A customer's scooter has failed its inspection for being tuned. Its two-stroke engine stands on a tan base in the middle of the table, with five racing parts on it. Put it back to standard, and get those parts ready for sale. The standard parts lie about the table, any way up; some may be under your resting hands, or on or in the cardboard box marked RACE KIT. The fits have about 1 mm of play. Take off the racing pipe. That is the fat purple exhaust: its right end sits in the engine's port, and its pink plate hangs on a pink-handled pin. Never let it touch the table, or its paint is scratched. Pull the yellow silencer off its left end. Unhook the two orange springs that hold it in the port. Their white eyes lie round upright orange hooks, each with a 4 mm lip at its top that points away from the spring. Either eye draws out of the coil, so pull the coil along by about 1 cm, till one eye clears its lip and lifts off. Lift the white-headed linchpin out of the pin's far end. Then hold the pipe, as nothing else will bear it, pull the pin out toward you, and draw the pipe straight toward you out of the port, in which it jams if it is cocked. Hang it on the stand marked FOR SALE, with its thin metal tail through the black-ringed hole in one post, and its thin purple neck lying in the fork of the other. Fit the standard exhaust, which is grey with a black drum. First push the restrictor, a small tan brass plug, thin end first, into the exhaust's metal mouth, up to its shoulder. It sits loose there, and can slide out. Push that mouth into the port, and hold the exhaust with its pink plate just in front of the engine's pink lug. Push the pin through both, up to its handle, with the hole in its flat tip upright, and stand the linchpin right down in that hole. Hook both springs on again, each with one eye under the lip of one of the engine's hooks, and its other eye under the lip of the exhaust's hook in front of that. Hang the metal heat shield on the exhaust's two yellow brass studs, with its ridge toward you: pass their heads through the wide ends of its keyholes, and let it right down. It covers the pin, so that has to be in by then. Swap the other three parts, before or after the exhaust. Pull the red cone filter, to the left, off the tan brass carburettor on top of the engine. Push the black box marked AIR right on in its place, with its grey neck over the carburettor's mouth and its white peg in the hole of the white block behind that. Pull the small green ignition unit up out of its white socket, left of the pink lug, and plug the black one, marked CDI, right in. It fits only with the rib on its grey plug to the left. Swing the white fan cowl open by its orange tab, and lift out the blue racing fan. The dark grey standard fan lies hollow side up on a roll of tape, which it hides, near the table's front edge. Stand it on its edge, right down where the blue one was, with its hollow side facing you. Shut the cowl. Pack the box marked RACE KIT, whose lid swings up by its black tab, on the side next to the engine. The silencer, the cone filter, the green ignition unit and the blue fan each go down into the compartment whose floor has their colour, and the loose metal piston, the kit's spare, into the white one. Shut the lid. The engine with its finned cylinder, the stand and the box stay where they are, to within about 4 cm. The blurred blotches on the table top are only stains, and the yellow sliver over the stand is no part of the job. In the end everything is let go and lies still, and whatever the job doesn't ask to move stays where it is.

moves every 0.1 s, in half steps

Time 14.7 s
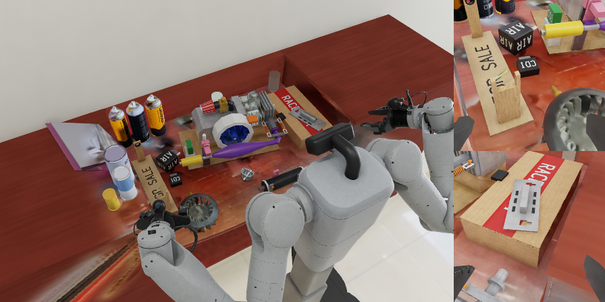C549 R621746500437557553563498578082e660753400 L447748408494557582600497509083e508751318

R498498502e502498502
R489492509502496502500e507496510
R475484518504492502500e517490521
R464478528504490504500e524484532
R452474533504488506500e527480542
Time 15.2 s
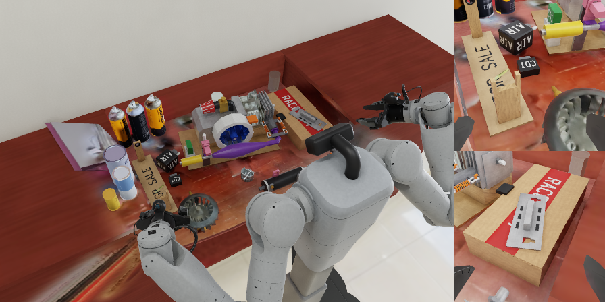C549 R615742504432554551559498581082e664750405 L447748408494557582600497509083e508751318

R442472536504486506500e531474550
R432470538502486506500e534466558
R425472539500486506500e534458566
R420478537496484506500e533450574
R416486535492486503500e529444580
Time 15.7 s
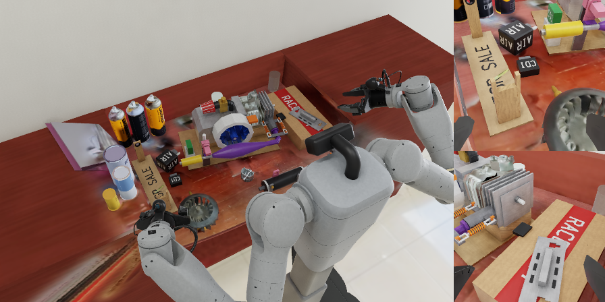C549 R597735514423549541548502588082e672739421 L447748408494557582600497509083e508751318

R416496535488490499500e523436582
R418508531484492497500e517430583
R424520527482494493500e509424583
R432534526479498487500e501420582
R440544522479502483500e493418580
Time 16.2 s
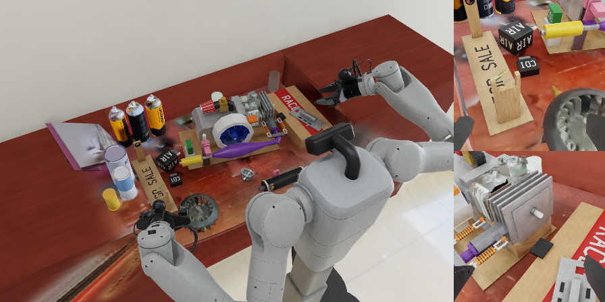C549 R577738522425559530545513588082e675721442 L447748408494557582600497509083e508751318

R453554521479504479500e485416573
R469562518480506473500e478416569
R485568519480510469500e470418562
R497570518482512467500e466424556
R509566517486514467500e463426548
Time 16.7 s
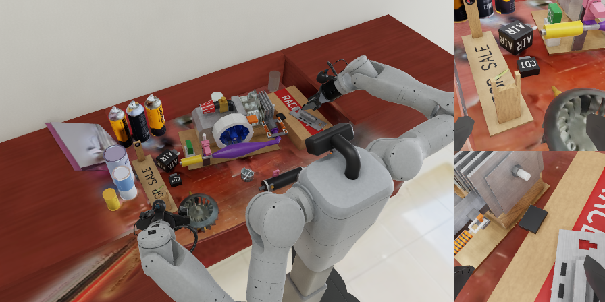C549 R571754526444580523556516581082e668700458 L447748408494557582600497509083e508751318

R525556518490514465500e464428538
R531546518494514468500e462436532
R533540516494514470500e464446526
R533532512496512474500e467456520
R531524510497508478500e473464514
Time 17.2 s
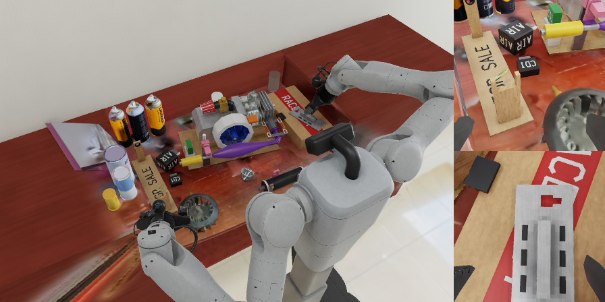C549 R578765530470592524568504573082e659686466 L447748408494557582600497509083e508751318

R526518508499506484500e479474509
R516506507501504490500e488484505
R506502502e496494502
hold
hold
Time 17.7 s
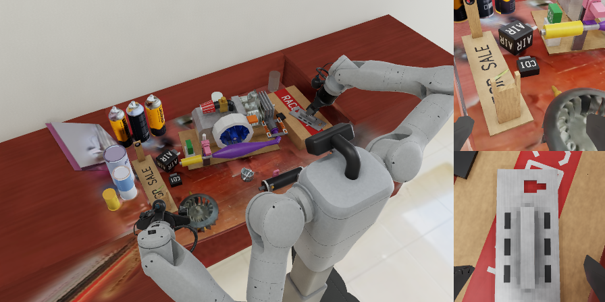C549 R581766531476594524570500572082e657683467 L447748408494557582600497509083e508751318

hold
hold
R500500500500500500460
R500500500500500500460
R500500500500500500460
R500498500500500500476
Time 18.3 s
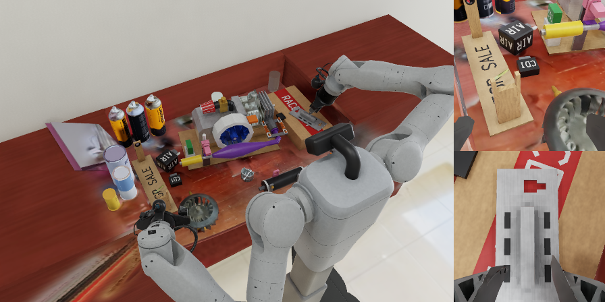C549 R581766531476594524570500572032e657683467 L447748408494557582600497509083e508751318

R500498500500500500488
hold
hold
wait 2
R496510504
R494522508
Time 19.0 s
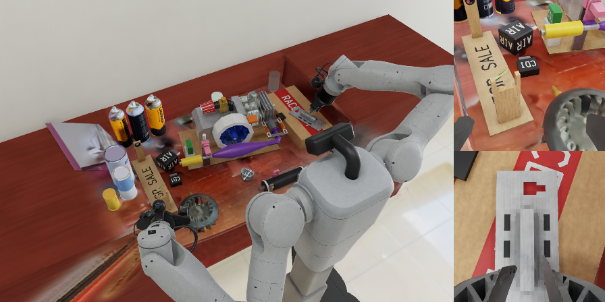C549 R580767531476594524570500571025e656682467 L447748408494557582600497509083e508751318

R492532505
R494532506e471474514
R496520504e473468508
R502518506
R498522506
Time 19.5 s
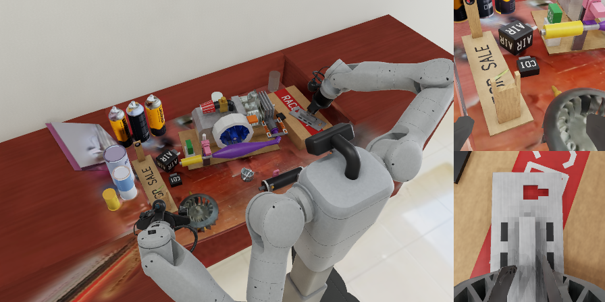C549 R579773533476594525570499572025e651678470 L447748408494557582600497509083e508751318

R496526502
R498518502e480486507
R498512502e480482505
R502510502
R500506502498500500475
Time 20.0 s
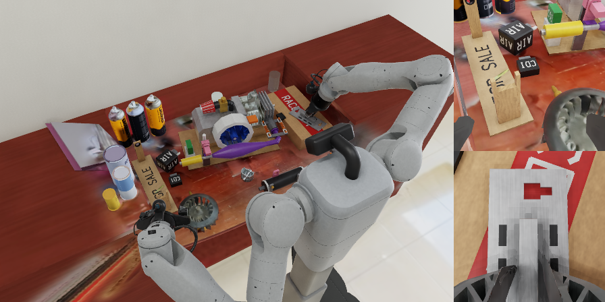C549 R578776534476594524570499572025e647677471 L447748408494557582600497509083e508751318

R502504500498500500475
R502502500500500500488
R502504498500500500489
R502504498500500500488
R502486498
R502468498
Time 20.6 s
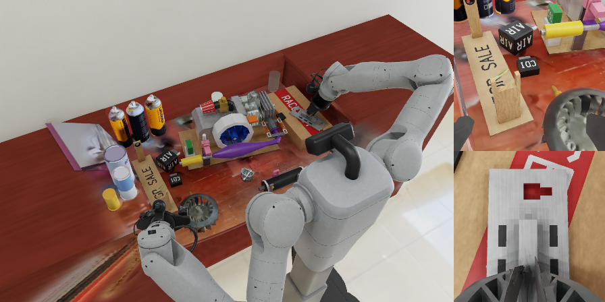C549 R578774533476594524570500572012e647676471 L447748408494557582600497509083e508751318

R498456502
R498456502e493468486
R498474500e491472489
R502490504
hold
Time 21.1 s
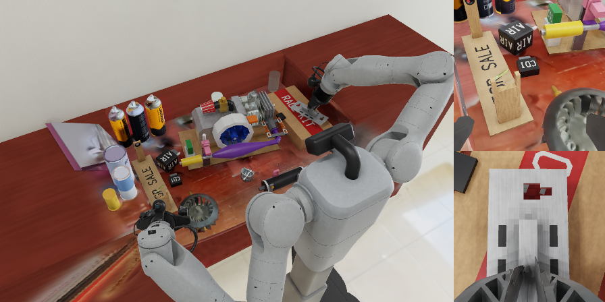C549 R578767534476594524570500572012e647671469 L447748408494557582600497509083e508751318

hold
hold
R493502492500494500490e496494498
R476504472504480500490e482474495
R462508440506464498490e467450486
R466516406502450496490e455432477
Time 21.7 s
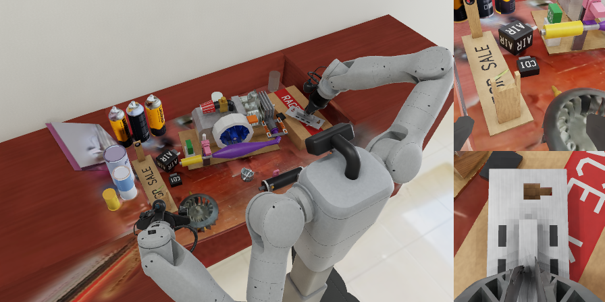C549 R572769525471593521555498584012e642665467 L447748408494557582600497509083e508751318

R486522377496442494490e448426467
R517522363491442491490e447426457
R539518362485448489490e451434453
R547512383485460489490e461450457
R537506424488476493490e476470470
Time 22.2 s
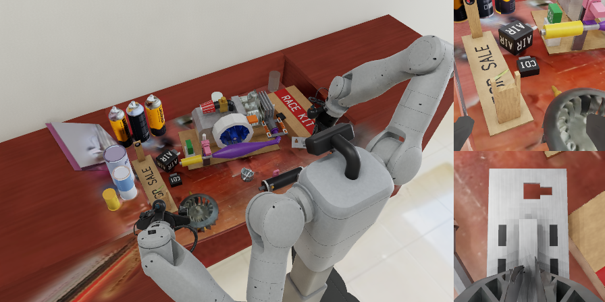C549 R575773495472596500515505599012e631649458 L447748408494557582600497509083e508751318

R518502469496492498490e491488487
R504500496
hold
hold
hold
R490520499502492500490e499514520
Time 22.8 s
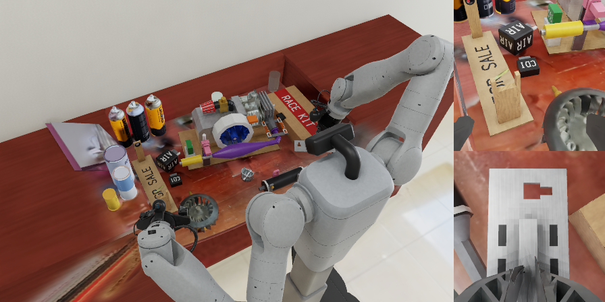C549 R577773492473596497510505599012e630649458 L447748408494557582600497509083e508751318

R462562498506476506490e502548560
R435592490509466515490e509580587
R443576484505476516490e510574571
R471536488500490508490e504538532
R492508498
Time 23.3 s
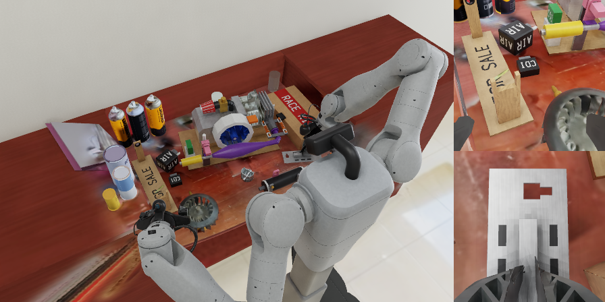C549 R568787491466594497492500600012e631661470 L447748408494557582600497509083e508751318

hold
hold
hold
R500514498
R500524498
R500522498
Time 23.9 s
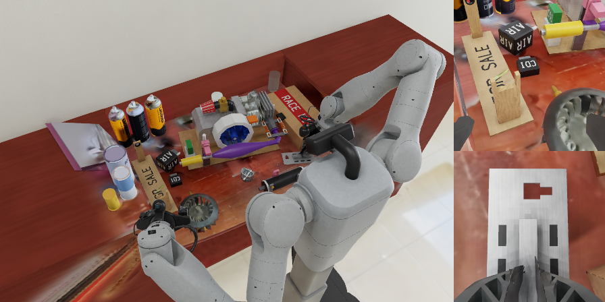C549 R568790491466594497492500600012e630662471 L447748408494557582600497509083e508751318

R498518500
R498520500
R500516500
R500510500
R500506500500500502514
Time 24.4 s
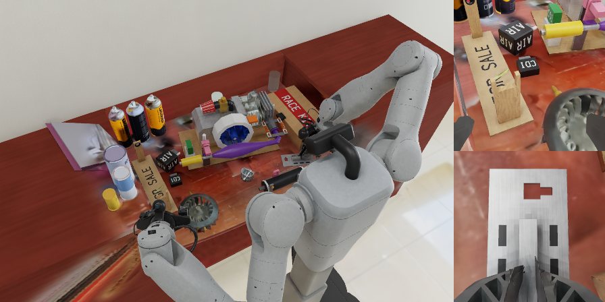C549 R567793491466594497491500600013e629664473 L447748408494557582600497509083e508751318

R502506498500500500510
R502504498500502500507
hold
hold
hold
R502482498
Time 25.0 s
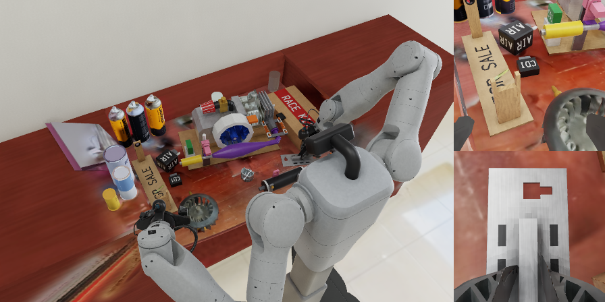C549 R567793491465594498492500600022e630664473 L447748408494557582600497509083e508751318

R502462498
R500448502
R500448504
R500470504
R500490502
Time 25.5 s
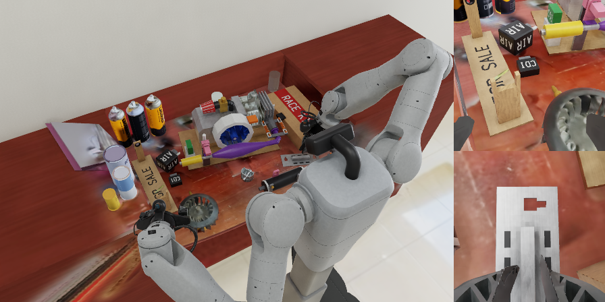C549 R567784491465594498492499600022e633659468 L447748408494557582600497509083e508751318

hold
hold
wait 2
R500492508494502500500e492496500
R491470523482506503500e480490499
R479448543478506507500e472486500
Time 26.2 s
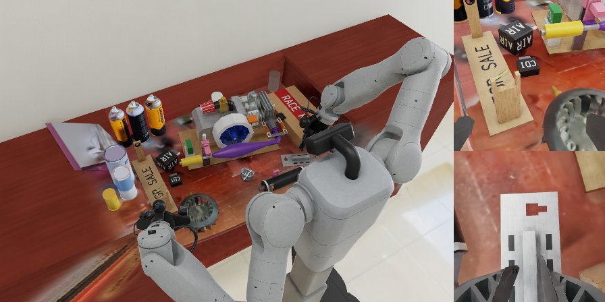C549 R566779492464593489495509599022e631658467 L447748408494557582600497509083e508751318

R479452541486504507500e476490501
R489476523496502504500e488496499
R496496506
hold
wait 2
R496498506500498500500e498502504
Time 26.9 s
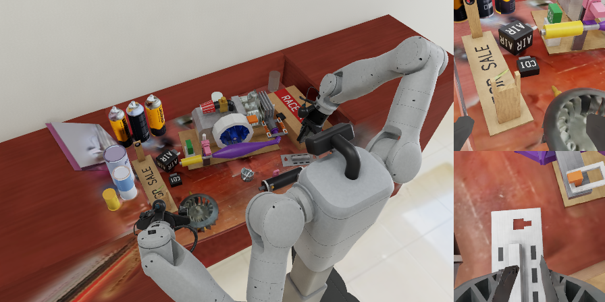C549 R564775497461591486496513599022e627657468 L447748408494557582600497509083e508751318

R491496523502492500500e489508511
R481494549508482499500e481516521
R472492570510476499500e472524530
R463490582512474497500e464532536
R462490590514472495500e461538540
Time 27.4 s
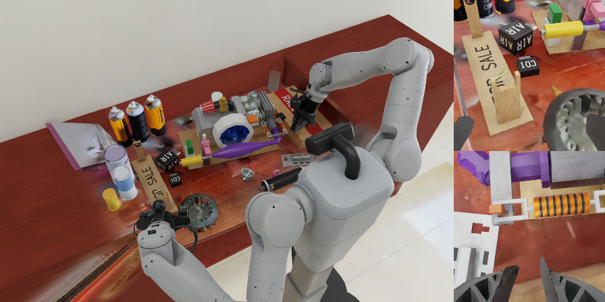C549 R558773511466593486477506597022e621662474 L447748408494557582600497509083e508751318

R460488590512472495500e459546540
R464490588510476495500e460550538
R471492582510480495500e462552534
R479496573508484495500e466550530
R486498559506488494500e470544524
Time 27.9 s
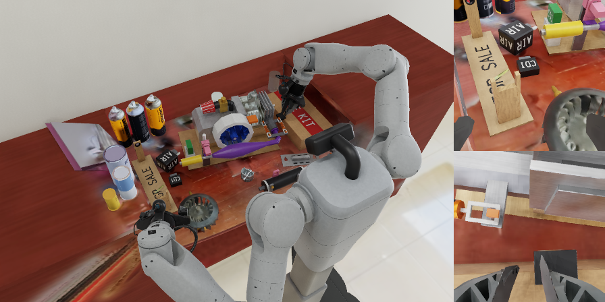C549 R552770531475596488459500591022e613673482 L447748408494557582600497509083e508751318

R493500544504492496500e479536517
R496500526e487522509
R497502510e494510504
hold
hold
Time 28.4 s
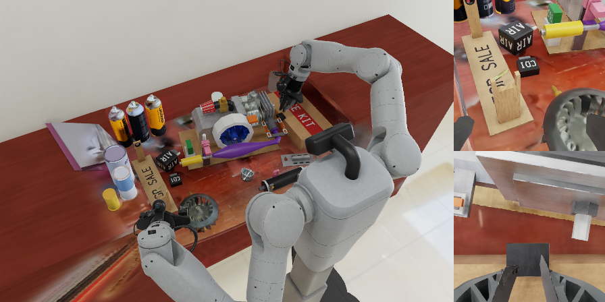C549 R551770536476596489457499590022e610677484 L447748408494557582600497509083e508751318

hold
hold
R502500500500500498530
R502500500500500498530
R500500500500500500518
hold
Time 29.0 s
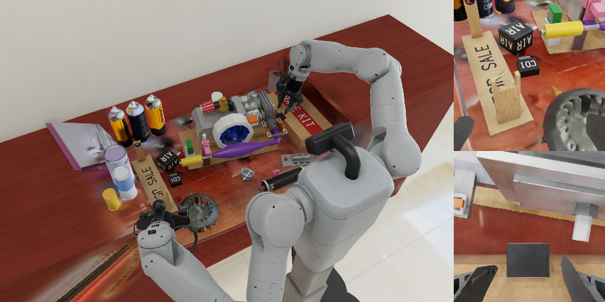C549 R551770536477597489457500590051e610677484 L447748408494557582600497509083e508751318

hold
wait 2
R498512500
R496524498
R494530496
R494526496
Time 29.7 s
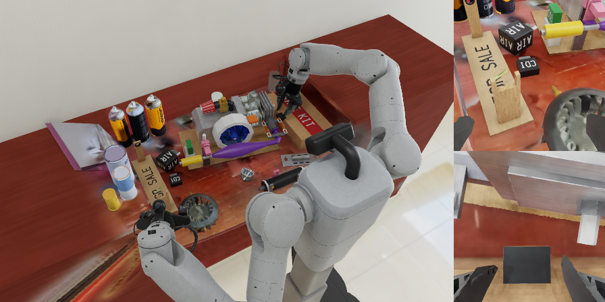C549 R550775536476597489457499590051e609679485 L447748408494557582600497509083e508751318

R492526494
R492528496
R492524494
R496516496
R496508498
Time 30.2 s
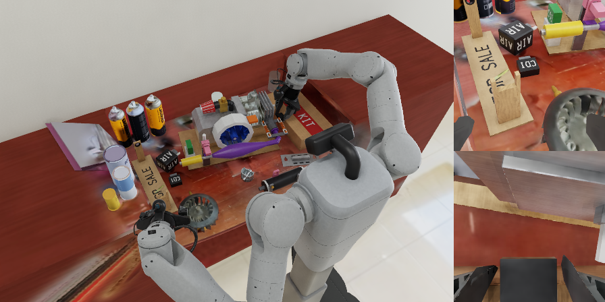C549 R549780535477597489457500590051e608681485 L447748408494557582600497509083e508751318

R496504498500500498495
R498502500500500498495
R498500500500500500491
R500500500500500500491
R500500500500500500491
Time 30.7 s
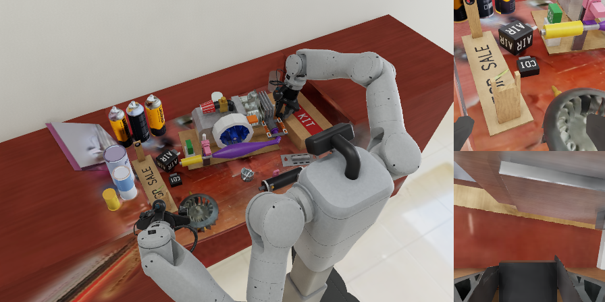C549 R549780535477597489457500590039e607682485 L447748408494557582600497509083e508751318

R500500500500500500491
R500500500500500500491
R500500500500500500491
R500500500500500500495
R500500500500500500495
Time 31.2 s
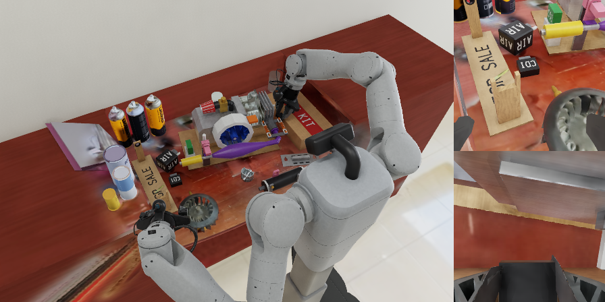C549 R549780535477597489457500590036e607681485 L447748408494557582600497509083e508751318

R500490500500500498495
R502482500500500496506
R504462500502500494500
R506450504504500492500
R511438509507500488500
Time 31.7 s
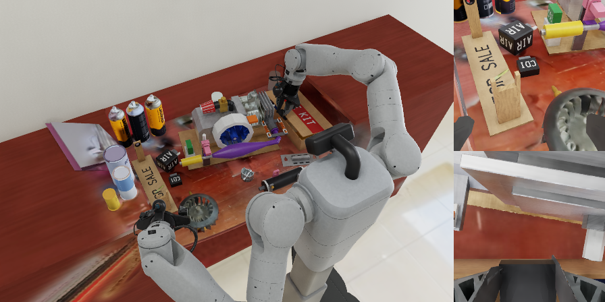C549 R550773535482598491457501590036e607677484 L447748408494557582600497509083e508751318

R515434511507500486500
R521432513509500489500
R525436516509500489500
R531438518507500488500
R535440520507500486500
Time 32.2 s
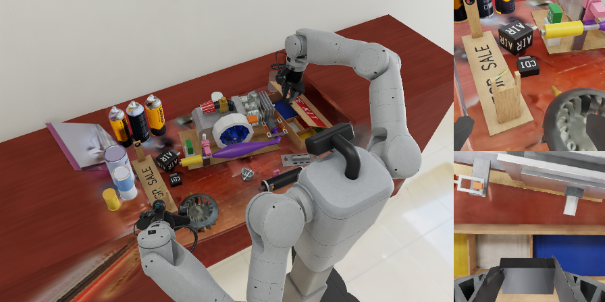C549 R556758538493600496456501590036e606669480 L447748408494557582600497509083e508751318

R539442522509502487500
R543446525509502487500
R546450527507502488500
R550454527507500488500
R543466523507500490500
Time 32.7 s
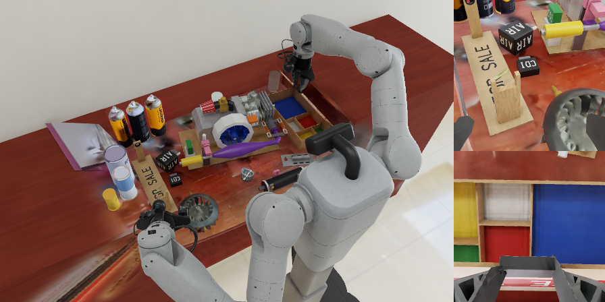C549 R566746543503600501456500590036e606665477 L447748408494557582600497509083e508751318

R531476518504500492500e491486489
R527482516504502494500e489488491
R529480516504502492500
R523484513504500494500
R523486513504500494500
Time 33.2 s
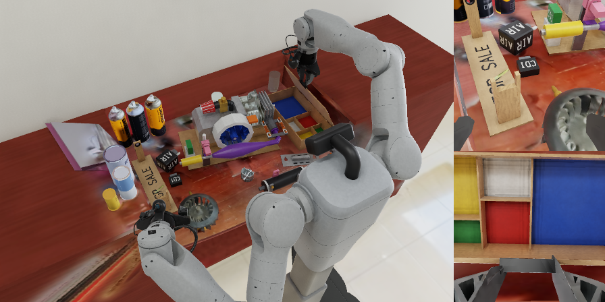C549 R571743545507600503456500590036e604663476 L447748408494557582600497509083e508751318

R527486514504500494500
R529486516
R529486516502502496500
R527488514e492494496
R525490514502500496500e492494494
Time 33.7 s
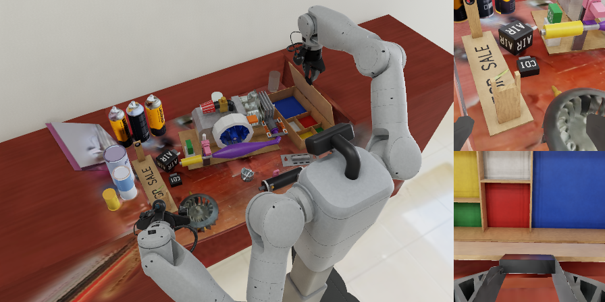C549 R577740548510599505456500590036e604662475 L447748408494557582600497509083e508751318

R531492516504500494500
R531492516
R533492516
R529494514
R527496512502502496500
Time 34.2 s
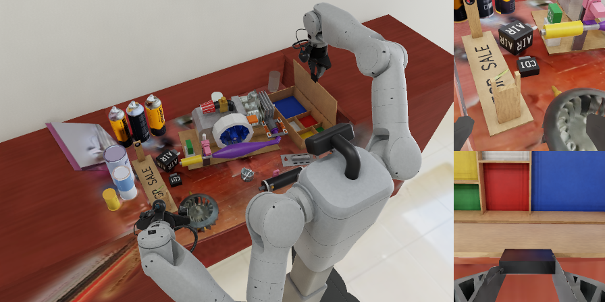C549 R583739552512599507456499590036e606663476 L447748408494557582600497509083e508751318

R529496514e492500500
R533496514e494502502
R525498512
R519500509
R521500509
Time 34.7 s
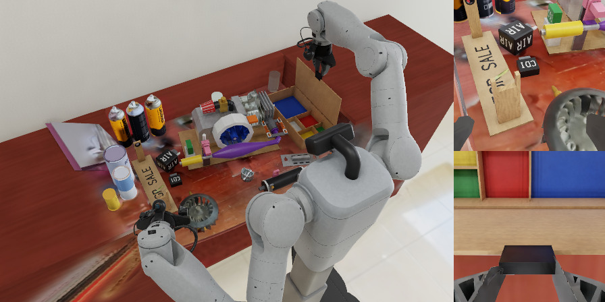C549 R588738554513599507456499590036e605663476 L447748408494557582600497509083e508751318

R521500509500502498500
R516502507
R510502503500500498516
R508502502500500498516e492496498
R504500500500500498510e492496498
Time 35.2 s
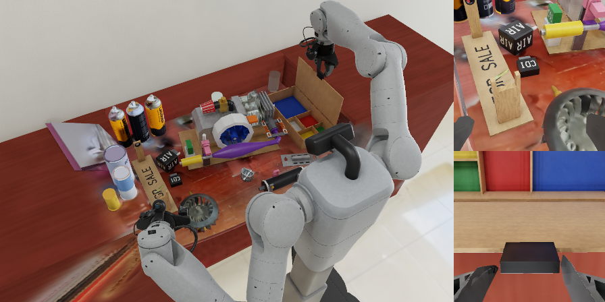C549 R591738555514599507456500590051e605663476 L447748408494557582600497509083e508751318

hold
hold
hold
R500460500
R500420500
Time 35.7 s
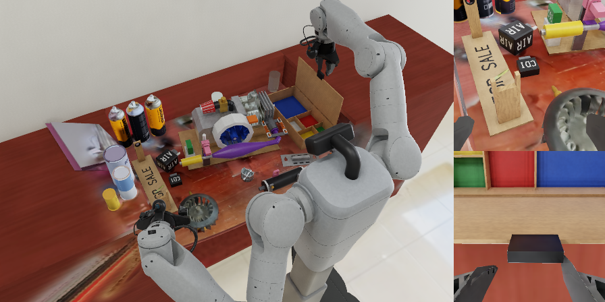C549 R592736554516599506457502590051e604663476 L447748408494557582600497509083e508751318

R496436506
R496476506
hold
hold
Re500498498
R496500502502494496500e500494496
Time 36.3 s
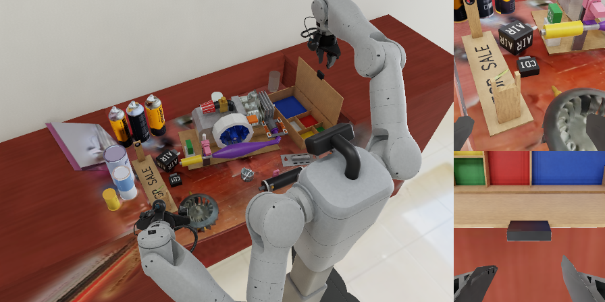C549 R591728555516598508456500590051e604662475 L447748408494557582600497509083e508751318

R492500505506486492500e497490492
R482498505509480491500e493484488
R476494506511474485500e491480483
R467492508513466483500e489478481
R453492507515458481500e488474475
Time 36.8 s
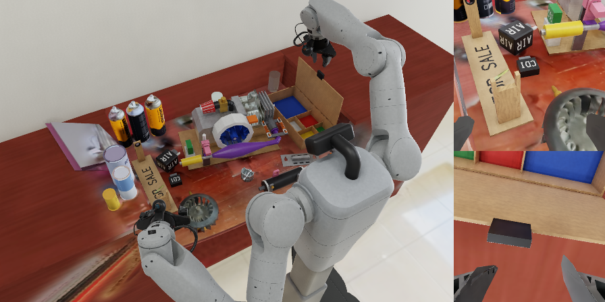C549 R586728558525594522436499577051e601658472 L447748408494557582600497509083e508751318

R446486505517452479500e486470471
R430486498517446477500e486470469
R418484491518440475500e486470467
R403486480516432475500e484470463
R392488469514428475500e482468461
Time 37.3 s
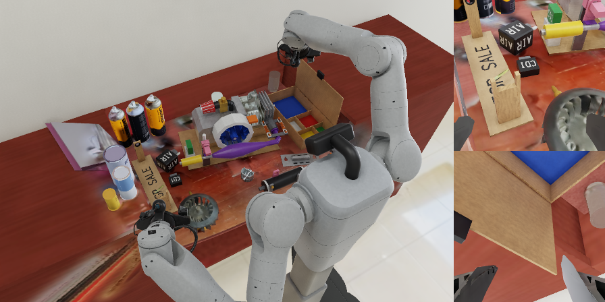C549 R566724557525582551406508533051e598651464 L447748408494557582600497509083e508751318

R387494453512426473500e483470459
R384502437510422471500e483470457
R385510419508420468500e485472453
R394518403506422466500e485474453
R407530390502422464500e485476453
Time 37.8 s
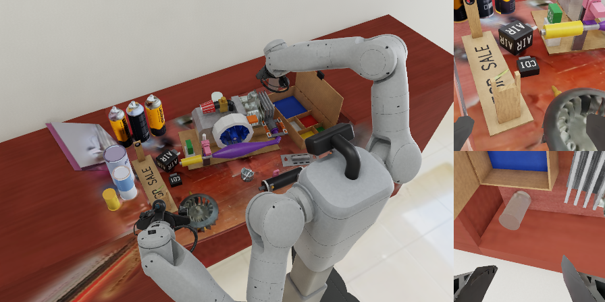C549 R537727539503573568413535466051e593644453 L447748408494557582600497509083e508751318

R425540381500424462500e487478453
R448546377498430460500e489480453
R468552378499434458500e489482455
R487554385499440458500e489486457
R507554392496448460500e491488459
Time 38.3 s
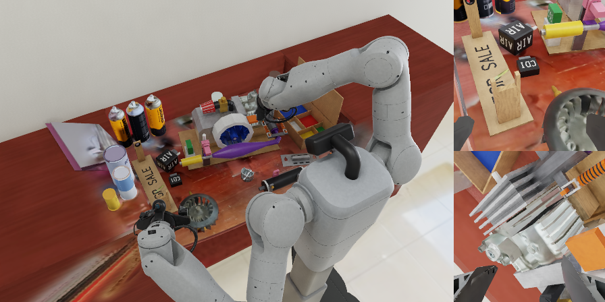C549 R527740510490576564465557426051e590640442 L447748408494557582600497509083e508751318

R520550405496454462500e492488461
R527544420498460464500e494492466
R530536436498466470500e494494472
R529528452499474476500e497494476
R526520468501482482500e497496484
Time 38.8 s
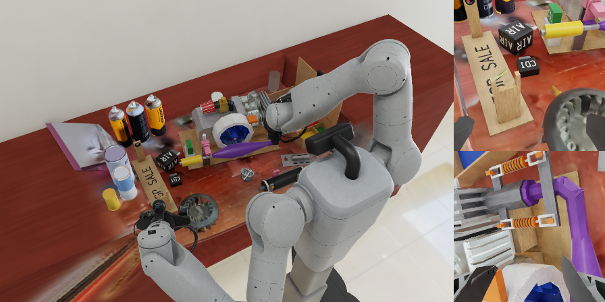C549 R533749493492580560505560420051e589638435 L447748408494557582600497509083e508751318

R515512479499490488500e499498490
R506502492500496494500e500498494
hold
hold
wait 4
R498502498498498500500e500500502
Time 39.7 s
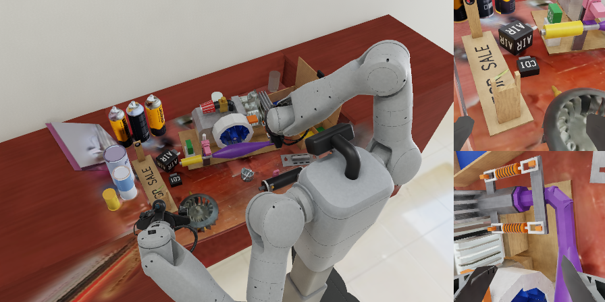C549 R534750491493580559511560421051e588638434 L447748408494557582600497509083e508751318

R486508493496494500500e498502508
R473516484492488498500e493506516
R458526473486480497500e487510523
R450534467484474495500e484514529
R446538461482468493500e480518535
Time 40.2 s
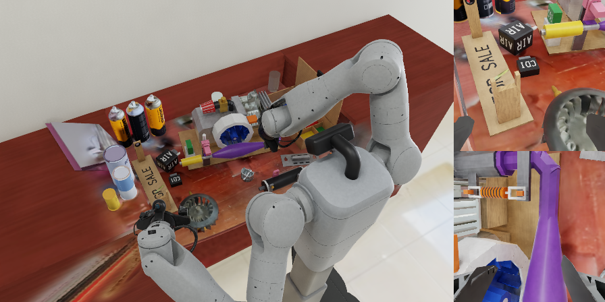C549 R525756485487585550527552419051e585640439 L447748408494557582600497509083e508751318

R445544452481464491500e478522539
R447546449479464489500e475526541
R453546445479462485500e473532544
R459544447481460485500e473534544
R467544452481462483500e473538544
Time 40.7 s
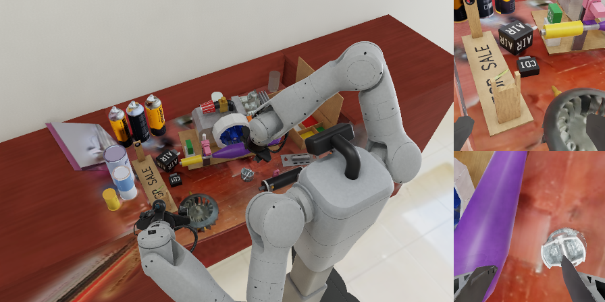C549 R514766473485594530561533428051e579647449 L447748408494557582600497509083e508751318

R477544456483462481500e471540542
R482540463485464479500e473542540
R490536471489468479500e476544539
R493534482491470481500e478544537
R499530488493474480500e480544533
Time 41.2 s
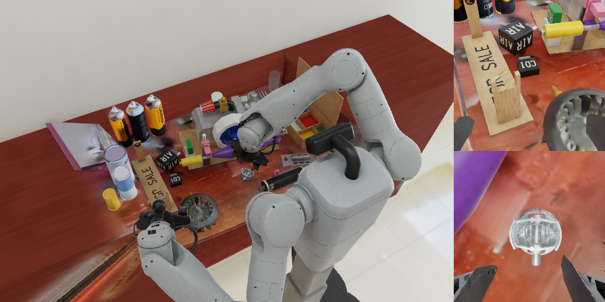C549 R511775467496598519585513449051e573657458 L447748408494557582600497509083e508751318

R502526494497478482500e480542529
R502522498499482484500e484538525
R506520502499486486500e487534521
R502516504499490488500e489528515
R504512504499492492500e491522511
